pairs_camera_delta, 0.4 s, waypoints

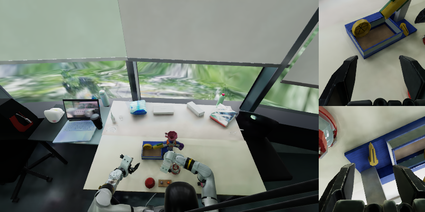R 52 348 957, -11 38 92, -91 -42 6, 45. L -144 338 868, 48 -17 86, 83 39 -39, 49. Camera 1016, 0 -70 -71

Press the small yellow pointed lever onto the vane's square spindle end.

R: position x=-1 y=-2 z=+19 rotation rx=+2.8 ry=+2.2 rz=-6.3 grip=-1 | L: position x=-6 y=-4 z=+0 rotation rx=+1.2 ry=-1.1 rz=-0.2 grip=+1
